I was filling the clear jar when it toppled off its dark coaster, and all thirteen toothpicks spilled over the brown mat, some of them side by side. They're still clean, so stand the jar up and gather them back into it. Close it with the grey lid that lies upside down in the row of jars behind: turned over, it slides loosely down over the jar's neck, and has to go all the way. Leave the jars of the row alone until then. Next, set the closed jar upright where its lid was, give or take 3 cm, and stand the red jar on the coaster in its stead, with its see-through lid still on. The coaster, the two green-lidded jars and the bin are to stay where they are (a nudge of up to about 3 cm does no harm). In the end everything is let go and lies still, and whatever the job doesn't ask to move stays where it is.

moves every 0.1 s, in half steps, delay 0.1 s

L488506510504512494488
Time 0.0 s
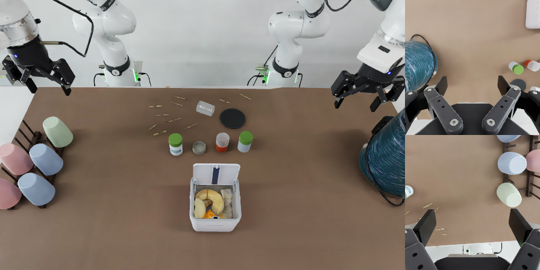C554 R404630379501600499400501507088e402579498 L602631371500600496401501512088e604582491

L476512520506522490488
L452528540512542480489
L432540558514556472500
L408556578518566466500
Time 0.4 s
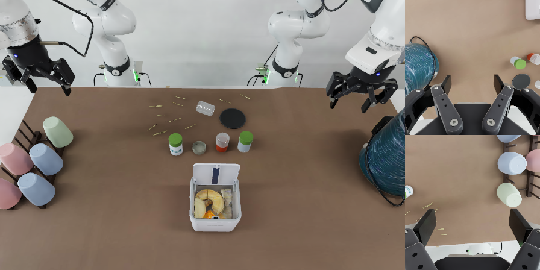C554 R404630379501600499400501507088e402579498 L598633373504600500403504524076e603582491

L396566595518568466500
L395568605516564468500
L403568610514560470500
L407568610512558472500
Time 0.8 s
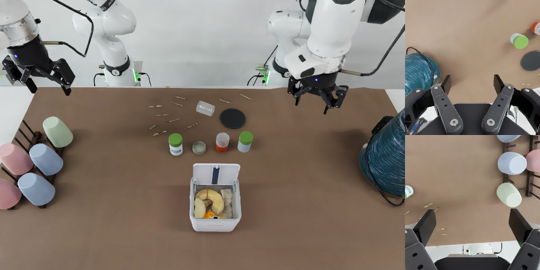C554 R404630379501600499400501507088e402579498 L579644384520598506417514555076e599581494

L407572608510556472500
L405576604508554474500
L403578602508554474500
L406576596506552476500
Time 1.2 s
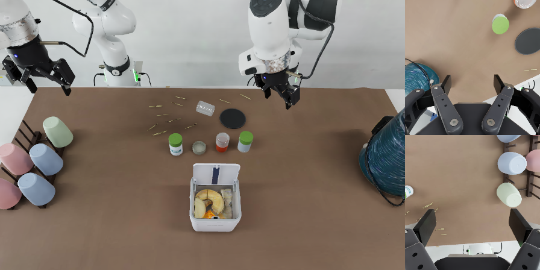C554 R404630379501600499400501507088e402579498 L559657402536593506440518578076e595580500

L410572588506550478500
L408574584506550478500
L404578582508552478500
L398586579510554476500
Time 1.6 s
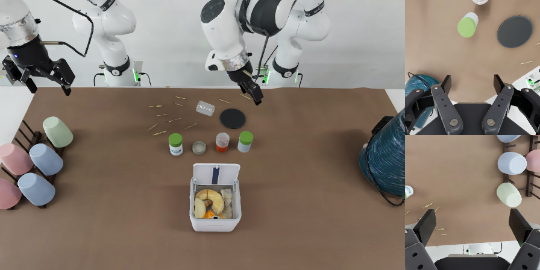C554 R404630379501600499400501507088e402579498 L546667415545589502460519590076e591581501

L392592579510554476500
L394592573512554476500
L396590571512552476500
L398592569514556472500
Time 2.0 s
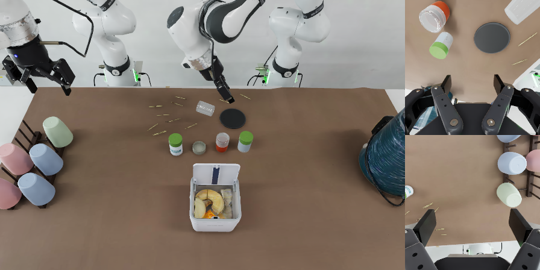C554 R404630379501600499400501507088e402579498 L527682431556583492491515598076e583584497

L394592569514560470500
L396592565516562468500
L400594561518562468500
L422584544514550474500
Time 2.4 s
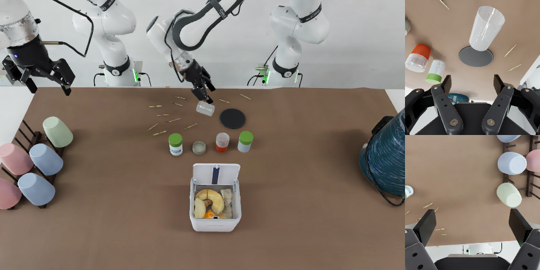C554 R404630379501600499400501507088e402579498 L514695442562576481520508598076e573590491

L442574530510536480500
L468544508506522488500
L482516494504512494500
L490494486502506496500
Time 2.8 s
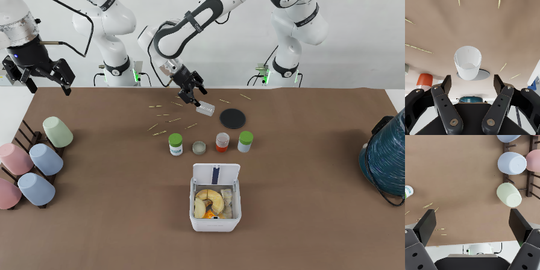C554 R404630379501600499400501507088e402579498 L506709449565572474537499593076e563598486

L494484486
L496484486
L498488490
L498492492
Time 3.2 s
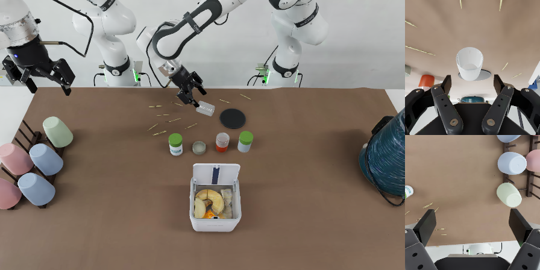C554 R404630379501600499400501507088e402579498 L505707448565571474538499593076e562599485

L498496494
L498498498
hold
hold
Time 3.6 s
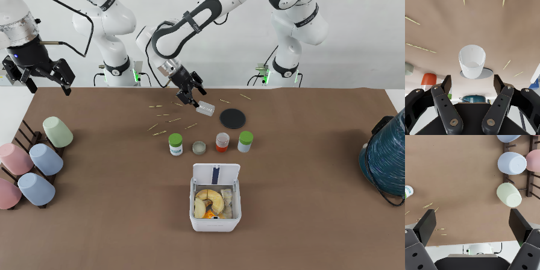C554 R404630379501600499400501507088e402579498 L505706447565571473539499592076e562599485

hold
L502510500
L506520498
L516538494
L524554490
L528560488
L532556488
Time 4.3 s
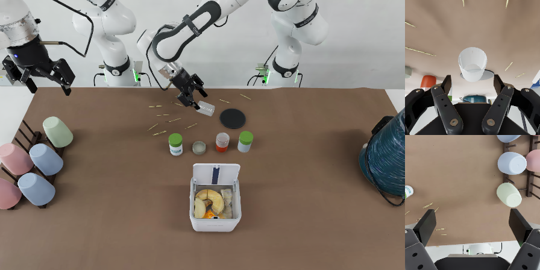C554 R404630379501600499400501507088e402579498 L507711446566570473540498592076e561600484

L526542492
L522530496498498506500
L514518498496498506500
L510512500496498506500
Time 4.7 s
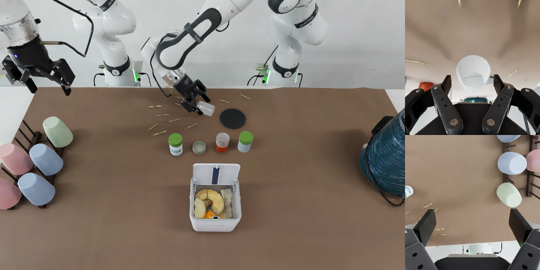C554 R404630379501600499400501507088e402579498 L510715445567569473540497591076e561601483

L508510500496498506500
L508508502496496506500
L508508502498496506500
L508508502498496506500
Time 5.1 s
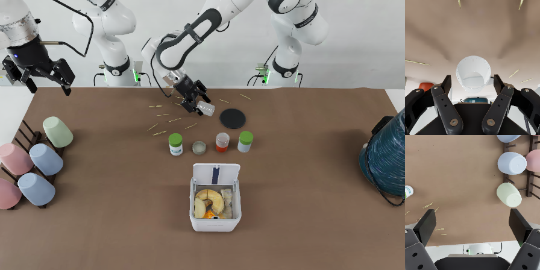C554 R404630379501600499400501507088e402579498 L510716444566569473540498591076e561601483

L508506502498498506500
L508502502
L506496502
L504492502
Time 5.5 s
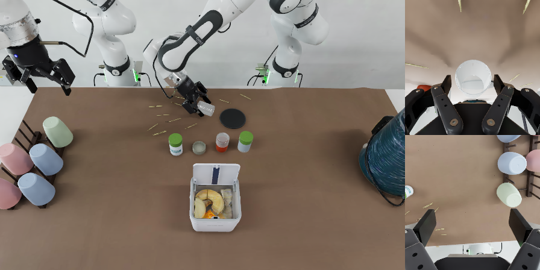C554 R404630379501600499400501507088e402579498 L511718444565571473539499592076e562600483

L500492502
L498496500
L498500500
hold
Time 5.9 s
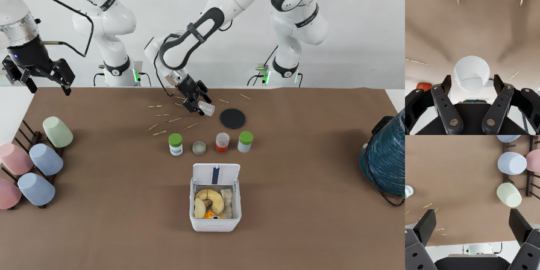C554 R404630379501600499400501507088e402579498 L511716445565571472540500592076e563599483

hold
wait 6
L498502500500500498460
L498502500500500498460
L498502500500500498460
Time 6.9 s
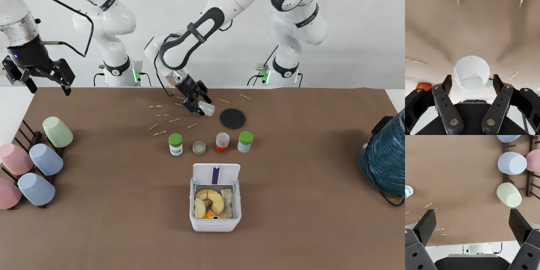C554 R404630379501600499400501507088e402579498 L511717445565571472540500592058e563599483

L498502500500500500460
L498494500500500500460
L498486500500500500460
L500468498506500508460
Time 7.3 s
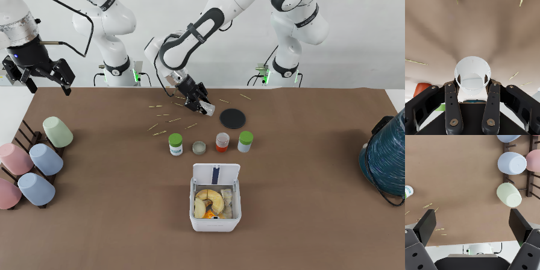C554 R404630379501600499400501507088e402579498 L511717445565571472540500592046e564599483

L502452498510502516490
L508444498524506534490
L522442502534508550490
L544444502542510564490
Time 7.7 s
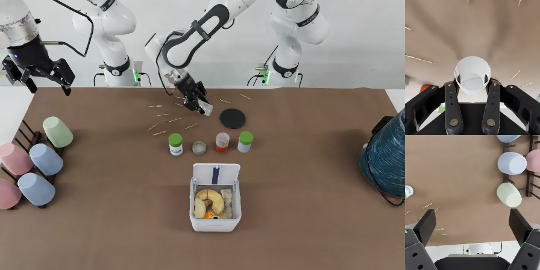C554 R404630379501600499400501507088e402579498 L508714443554581478542496591046e570594487

L564446500542512570490
L580452498538512572490
L584460498536512570490
L582470498532510568490
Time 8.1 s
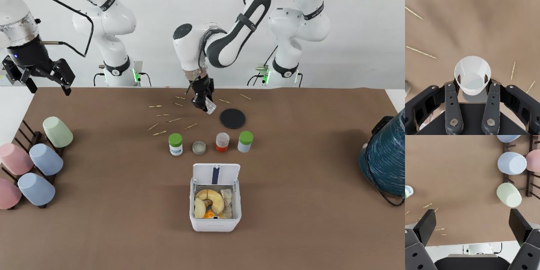C554 R404630379501600499400501507088e402579498 L512709442523597499548490587046e585583497

L574476496530510568490
L566482494530510566490
L558486494532510566490
L552488492534510570490
